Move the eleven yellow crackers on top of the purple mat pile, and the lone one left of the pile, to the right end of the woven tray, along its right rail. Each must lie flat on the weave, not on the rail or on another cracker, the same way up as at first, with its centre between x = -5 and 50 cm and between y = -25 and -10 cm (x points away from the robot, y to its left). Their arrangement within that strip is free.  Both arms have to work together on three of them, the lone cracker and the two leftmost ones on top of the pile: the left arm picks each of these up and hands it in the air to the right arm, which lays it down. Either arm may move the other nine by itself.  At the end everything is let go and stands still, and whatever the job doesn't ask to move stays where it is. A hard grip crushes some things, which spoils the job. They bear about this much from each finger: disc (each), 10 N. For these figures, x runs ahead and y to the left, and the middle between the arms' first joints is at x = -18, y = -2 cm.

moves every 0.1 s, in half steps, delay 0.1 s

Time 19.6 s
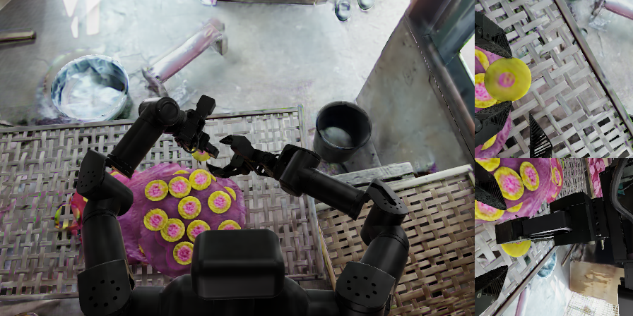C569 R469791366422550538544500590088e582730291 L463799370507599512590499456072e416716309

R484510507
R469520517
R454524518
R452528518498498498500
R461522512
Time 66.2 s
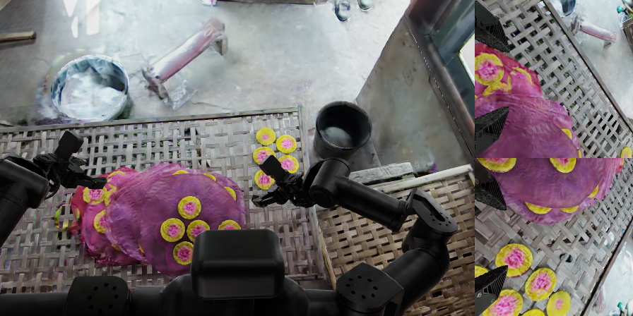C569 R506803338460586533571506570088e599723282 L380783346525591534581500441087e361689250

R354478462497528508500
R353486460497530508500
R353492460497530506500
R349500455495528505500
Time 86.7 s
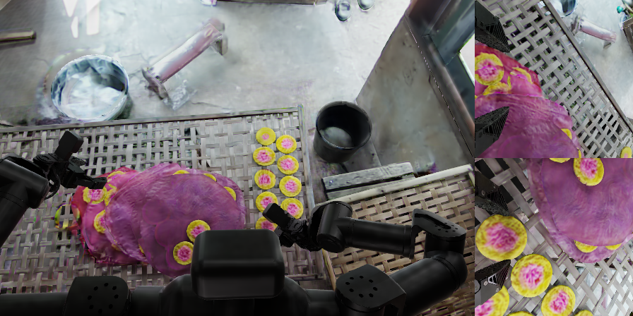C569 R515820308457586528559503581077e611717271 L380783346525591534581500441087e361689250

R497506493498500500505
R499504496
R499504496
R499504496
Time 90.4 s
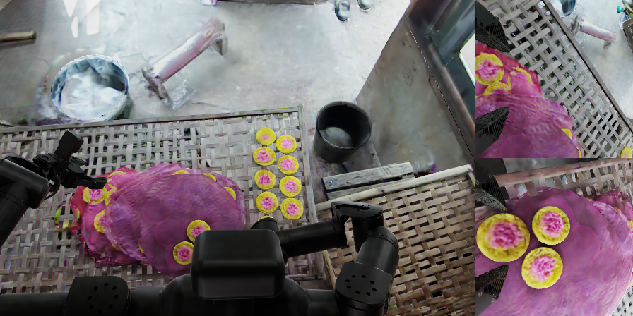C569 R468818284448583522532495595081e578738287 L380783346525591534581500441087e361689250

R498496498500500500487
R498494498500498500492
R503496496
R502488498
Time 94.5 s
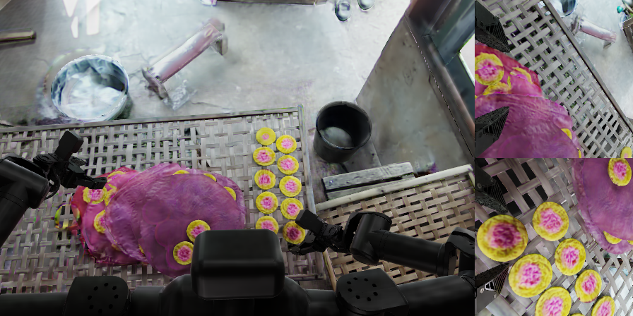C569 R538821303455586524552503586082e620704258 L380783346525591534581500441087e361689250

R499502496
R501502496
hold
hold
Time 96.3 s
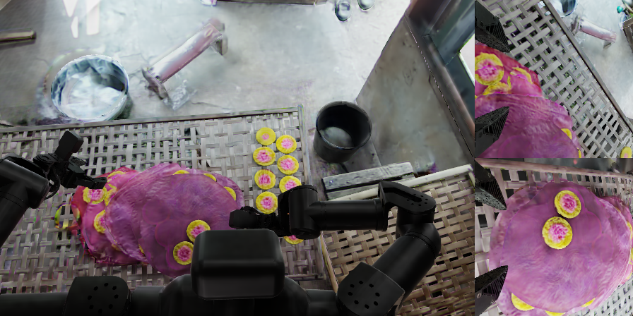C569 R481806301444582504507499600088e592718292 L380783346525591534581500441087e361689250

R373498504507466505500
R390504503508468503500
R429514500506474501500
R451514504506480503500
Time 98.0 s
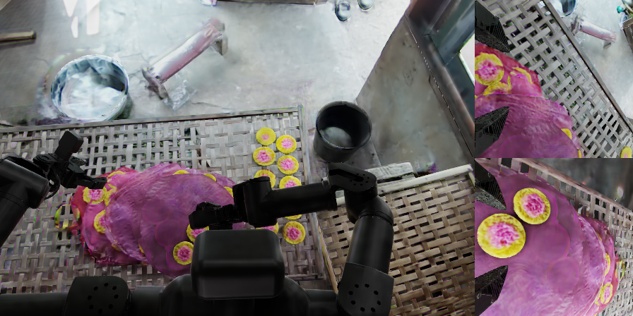C569 R457812302441581493480494598088e570721303 L380783346525591534581500441087e361689250

R501526496
R501520496
R501510496498500500489
R501504494498500500489
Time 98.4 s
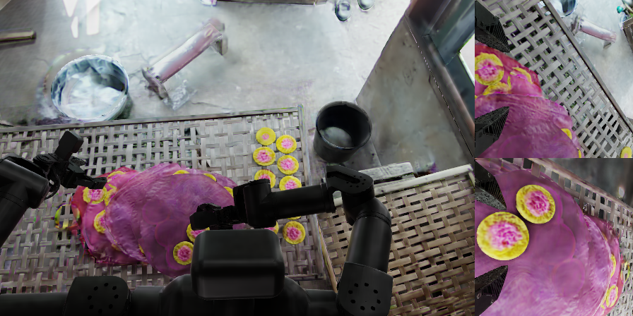C569 R457815302442581493480494598087e569723303 L380783346525591534581500441087e361689250

R499500496500500500482
R499498496500500500487
R501496496500500500492
R502496498
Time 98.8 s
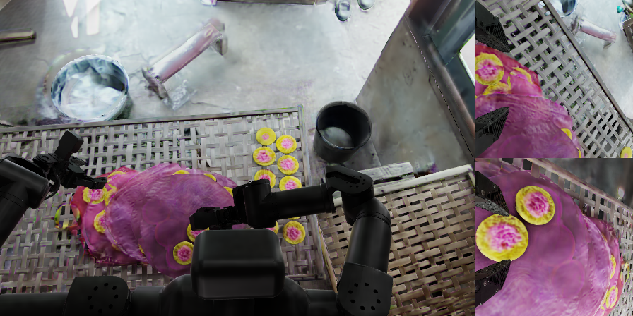C569 R457815302441581493480494598071e569722303 L380783346525591534581500441087e361689250

R502488500
R502480502
R499470504
R499464504
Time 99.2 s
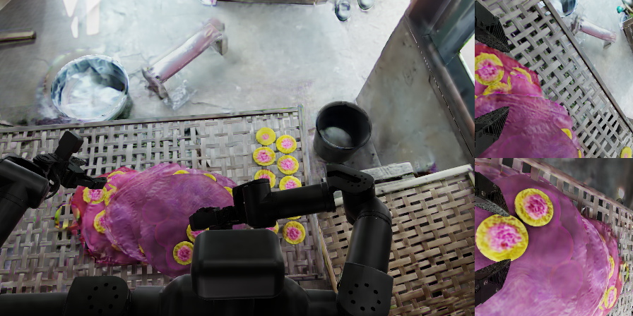C569 R457812301442581492480495598071e569721303 L380783346525591534581500441087e361689250

R499476504
R501490506
hold
hold
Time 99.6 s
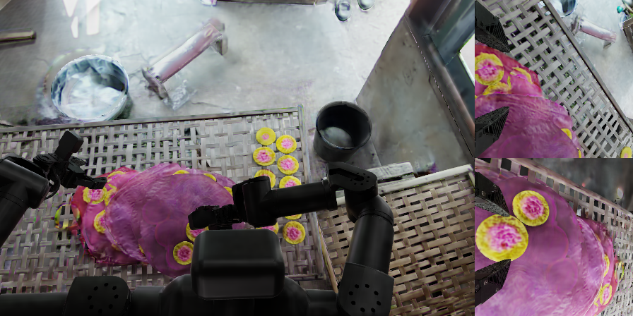C569 R457809302442581493480494598071e572720303 L380783346525591534581500441087e361689250

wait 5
R515492495498510500500
R532484489496520497500
R569486476494528497500
R597488466494534499500
R621502458492540497500
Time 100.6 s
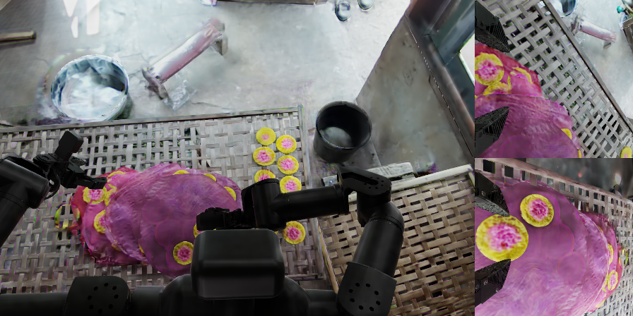C569 R469805299442582503499496600071e582720297 L380783346525591534581500441087e361689250

R627508457492542497500
R630516454490542496500
R630522454491544494500
R626534451491542494500
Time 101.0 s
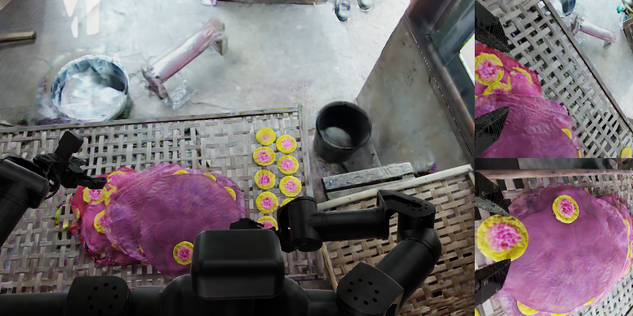C569 R494807293447583517529499596071e602719281 L380783346525591534581500441087e361689250

R618542450490538496500
R597552458492530497500
R573556464493524495500
R543548477494514497500
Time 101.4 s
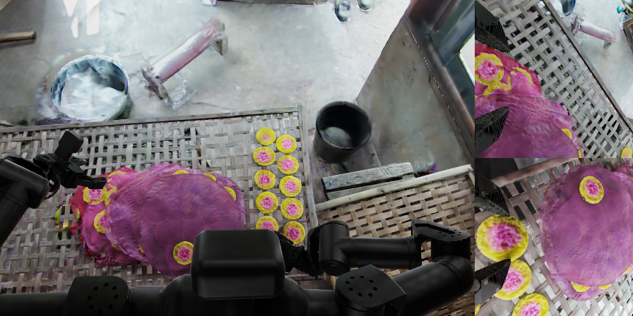C569 R512815287453584526550501587071e614715266 L380783346525591534581500441087e361689250

R521540483496504499500
R508526489498500500511
R504518490498500500511
R497508493498500500509
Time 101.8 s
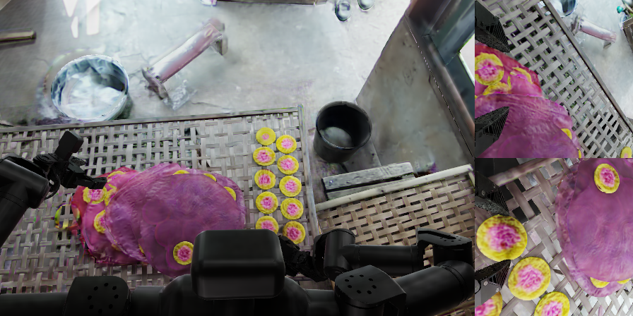C569 R515820285454585526552502586077e614716263 L380783346525591534581500441087e361689250

R499506494498500500505
R497502495
R499502496
R499502496
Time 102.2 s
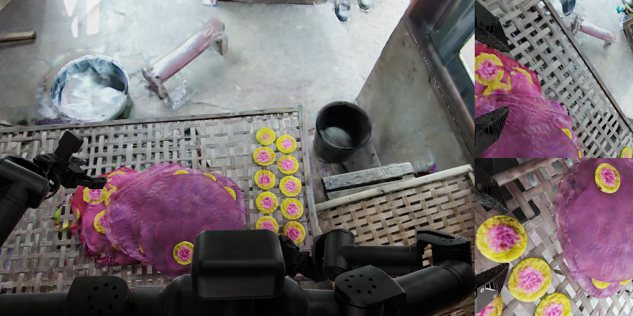C569 R515821285454585525552502586082e614716263 L380783346525591534581500441087e361689250

R499502496
R499502496
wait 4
R490480500500500500506
R480462500500498500506
R434444507504494503505
R399440511508490503500
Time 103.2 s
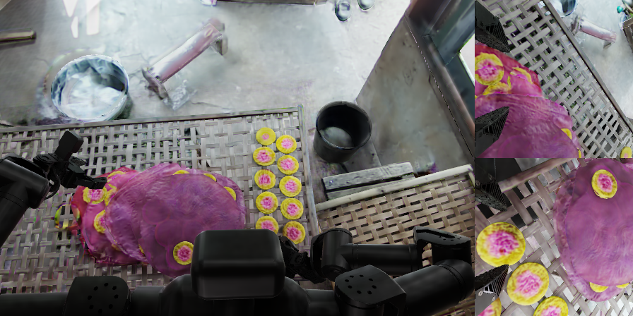C569 R511816284455586524551502586087e611719267 L380783346525591534581500441087e361689250

R365442507509484506500
R355454507509482506500
R349464506509480506500
R349472506509478506500
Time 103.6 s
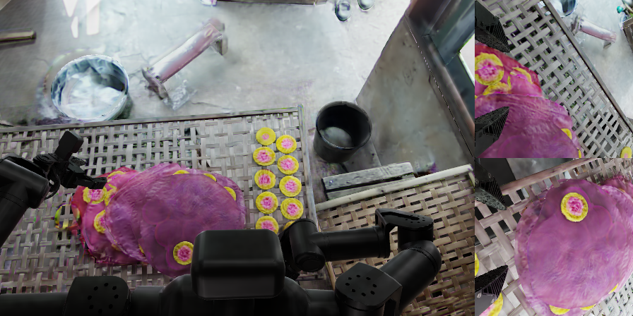C569 R485808284451584523541499591088e594729280 L380783346525591534581500441087e361689250

R349480506509478506500
R351486506509478506500
R369494503509480506500
R386500502509482506500
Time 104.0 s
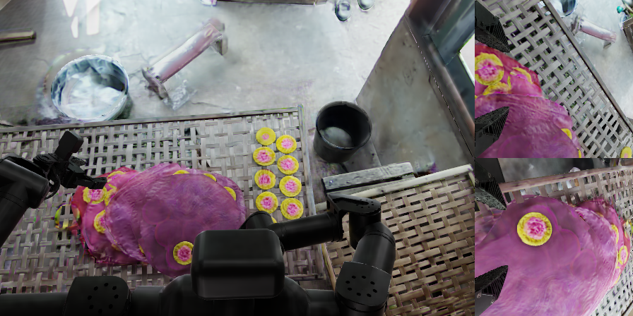C569 R457806284445581520527495596088e571737291 L380783346525591534581500441087e361689250

R425512501508486503500
R453516500506488501500
R483512503502494498500
R495502503e497504495
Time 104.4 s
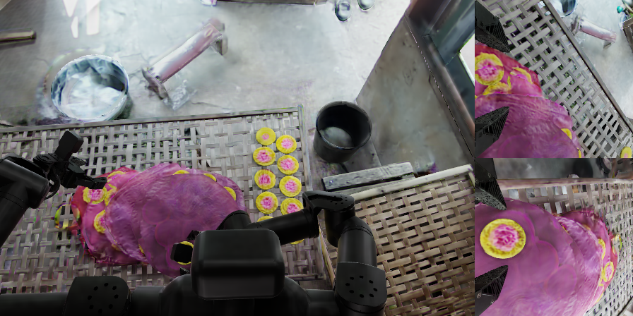C569 R446808284442580518520492598088e560738293 L380783346525591534581500441087e361689250

R499500504e503506494
hold
hold
hold
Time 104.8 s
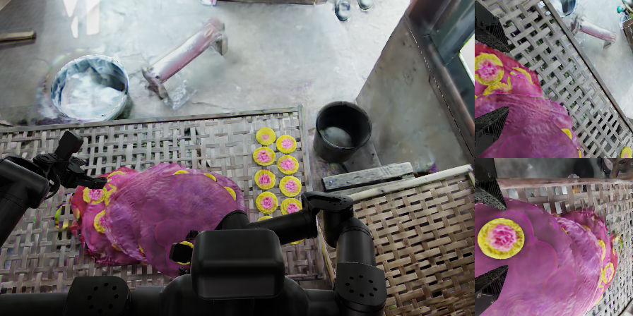C569 R446808285442580518519492598088e559739293 L380783346525591534581500441087e361689250

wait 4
R502512500
R502522502
R504532499
R503532496
R503528496
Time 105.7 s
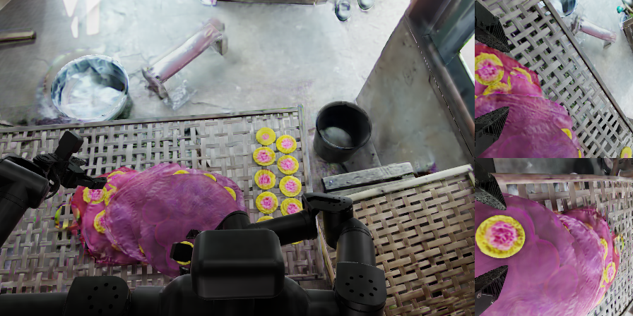C569 R446813286442579519520491598088e559739292 L380783346525591534581500441087e361689250

R503520496
R501510496500500500489
R501502494500500500489e504510489
R501500496500500500483e504510489
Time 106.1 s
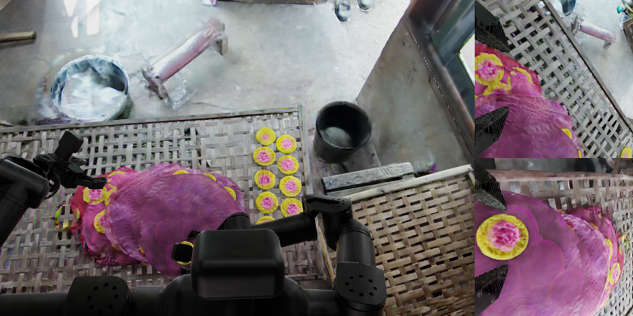C569 R446815286443580519520491598081e560740291 L380783346525591534581500441087e361689250

R499498496500500502487
R500496498500500502492
R503496496
R502486498
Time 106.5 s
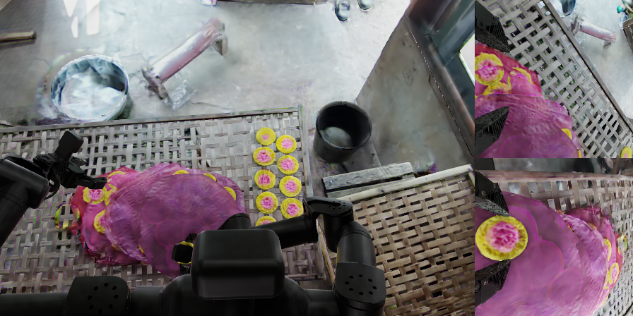C569 R446815285442579519520492598072e560741290 L380783346525591534581500441087e361689250

R500478502
R497468506
R499464506
R497474506
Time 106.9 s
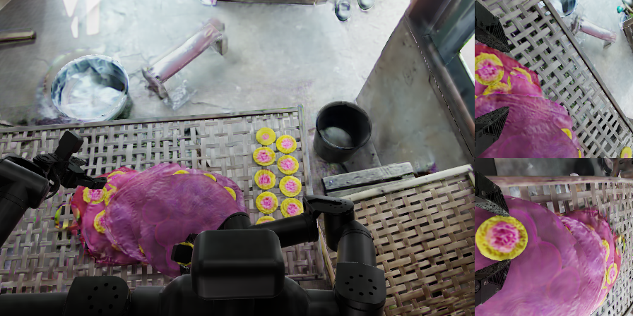C569 R446810284442580518520492598072e560740291 L380783346525591534581500441087e361689250

R497488506
R499498504
R500498502
R500496502
R500496502
hold
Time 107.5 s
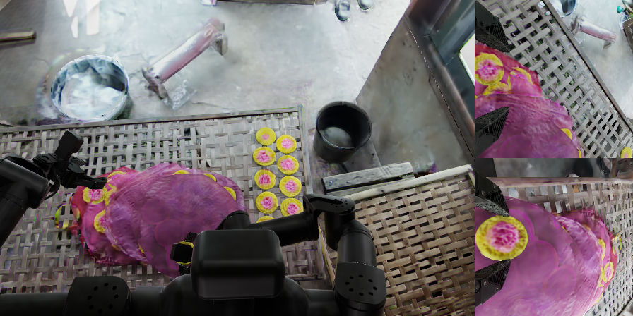C569 R446809285442579519520491598072e560740291 L380783346525591534581500441087e361689250

hold
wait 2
R518494499498502498500
R539488499498506498500
R579488500496510499500
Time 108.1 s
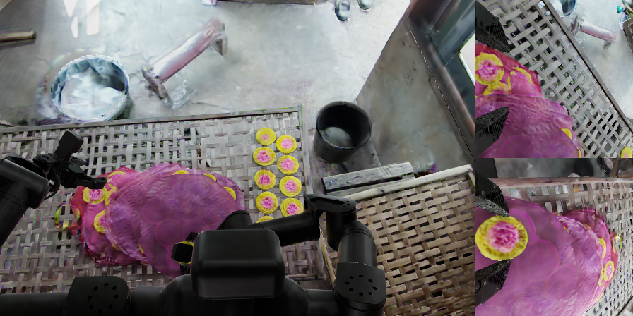C569 R449807285443580520522491597072e566739290 L380783346525591534581500441087e361689250

R611492495494512499500
R635500497494514497500
R639502494494514497500
R648510491493516495500
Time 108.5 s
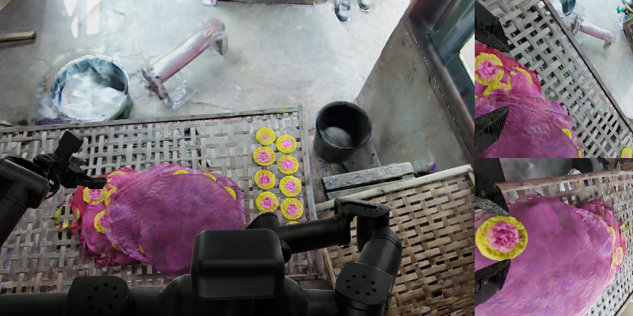C569 R473806284445580522530495595072e586733284 L380783346525591534581500441087e361689250

R648512491493518495500
R646516491493518495500
R646518489493518495500
R648522489493516495500
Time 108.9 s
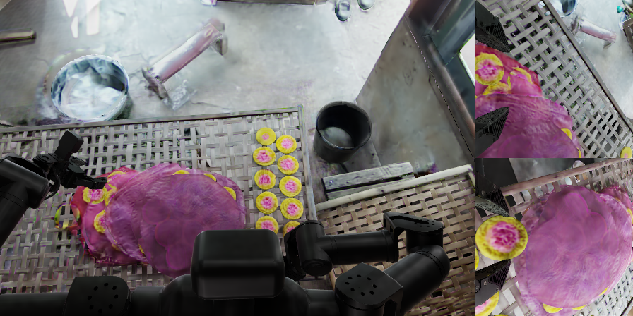C569 R500807284449582525540498591072e608720270 L380783346525591534581500441087e361689250

R648526489493516495500
R644532491493516495500
R638538488493514495500
R617546490495510493500
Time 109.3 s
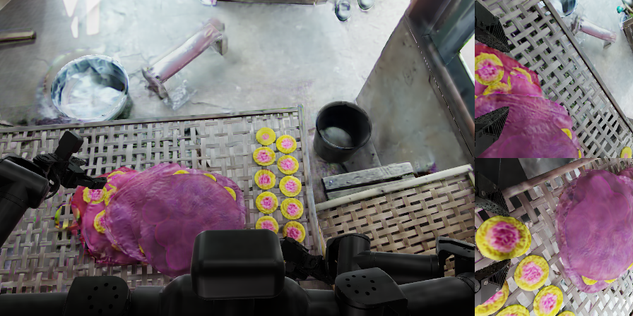C569 R526812283452584526548500588072e621705254 L380783346525591534581500441087e361689250

R593550490497508495500
R552542493
R532540491
R509524495498500500511
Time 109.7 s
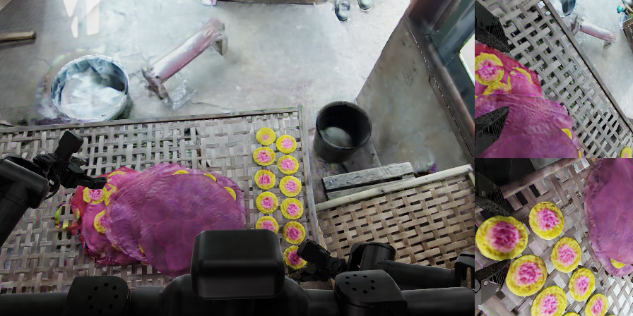C569 R539820282454585527552500586072e623700248 L380783346525591534581500441087e361689250

R501516494498500500511
R497506495498500500509
R497504495
hold
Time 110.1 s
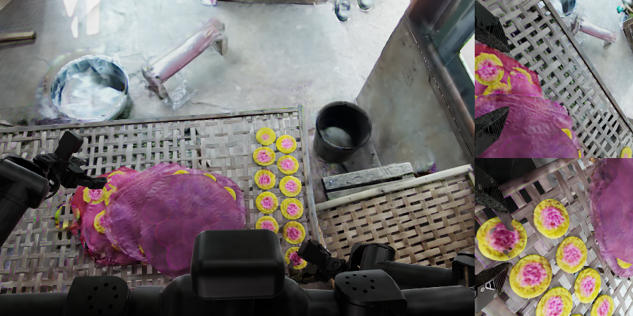C569 R539822281455585527552500586082e623701248 L380783346525591534581500441087e361689250

hold
hold
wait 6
R506478501
R510458502
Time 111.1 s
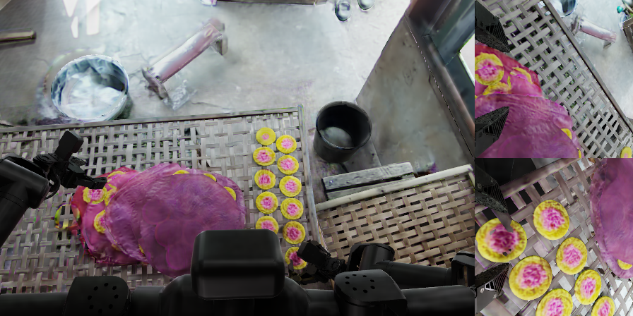C569 R539821281455585526551501586082e623698246 L380783346525591534581500441087e361689250

R543430510
R570414516
R605416525
R617422527
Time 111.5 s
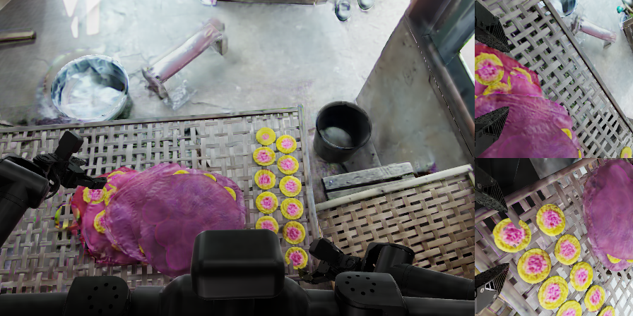C569 R549806282453585524550503586082e624685236 L380783346525591534581500441087e361689250

R618438523505502497500
R608452521505502497500
R581470514
R559480512
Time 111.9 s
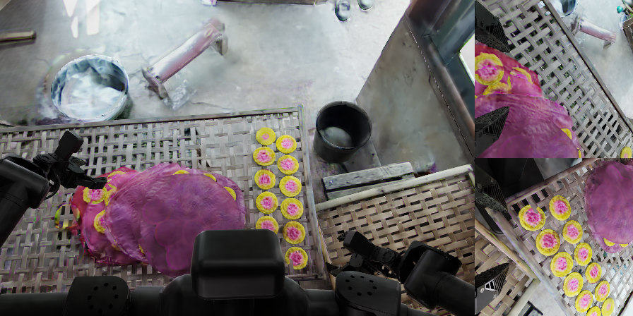C569 R568796285454585526551502586082e622671224 L380783346525591534581500441087e361689250

R527490507
R513496504
R504498503
R504498503
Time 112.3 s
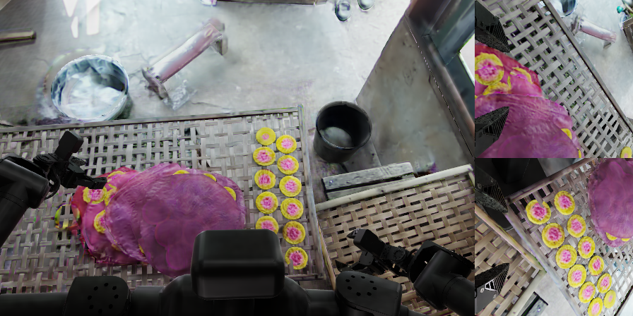C569 R571795285454585526551501586082e621669222 L380783346525591534581500441087e361689250

hold
hold
hold
hold
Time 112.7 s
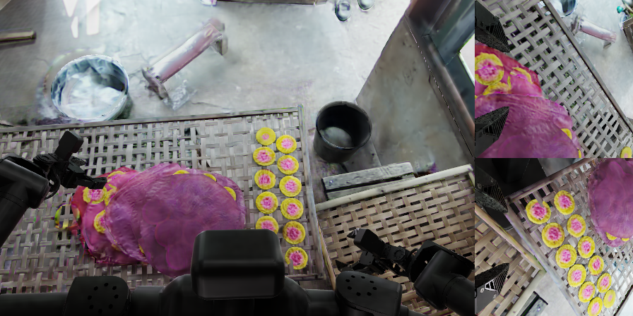C569 R571795286454585527551501586082e621669222 L380783346525591534581500441087e361689250

hold
hold
hold
hold
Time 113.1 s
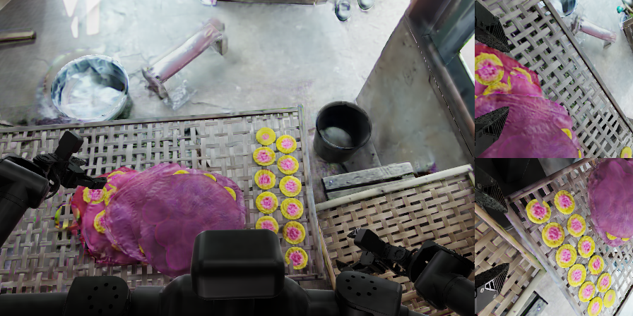C569 R571795286454585527551501586082e621669222 L380783346525591534581500441087e361689250

hold
hold
hold
hold
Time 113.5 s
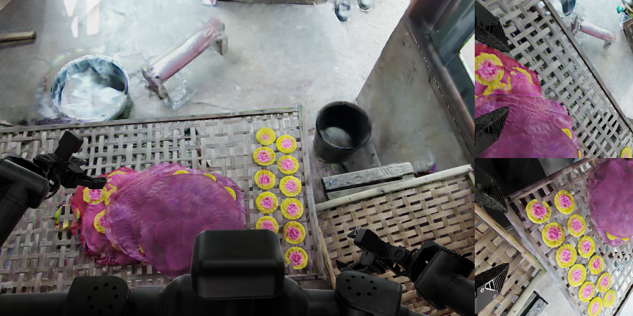C569 R571795286454585527551501586082e621669222 L380783346525591534581500441087e361689250

done
